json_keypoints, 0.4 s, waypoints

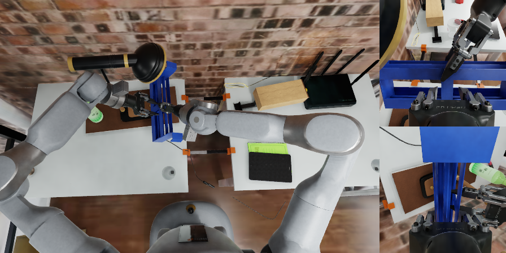R 556 96 253, 49 52 -70, -6 82 57, 46. L 548 127 235, 5 -64 -77, -100 -5 -3, 45. Camera 168 5 1148, 31 -1 -95, -4 -100 0
{"right": {"points": [496.6, 33.3, 336.3, 557.6, 68.9, 233.9, 553.5, 123.0, 271.5]}, "left": {"points": [541.9, 204.2, 326.6, 515.5, 125.6, 233.9, 580.6, 128.8, 235.7]}}

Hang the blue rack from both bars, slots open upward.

{"right": {"points": [496.5, 33.2, 336.2, 556.2, 87.8, 247.0, 555.0, 104.2, 258.5]}, "left": {"points": [539.8, 245.5, 375.2, 514.7, 166.6, 282.3, 580.3, 170.4, 284.6]}}
